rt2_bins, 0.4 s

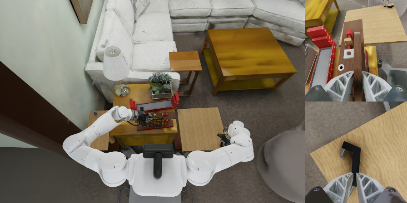R 289 -583 17, -3 -1 -100, 44 90 -2, 10. L 410 32 243, 20 -70 -69, -98 -11 -18, 10. Camera -98 8 1389, 50 1 -87, 0 -100 -1

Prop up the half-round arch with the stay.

0 128 128 148 128 128 128 255 128 128 128 128 128 128 255
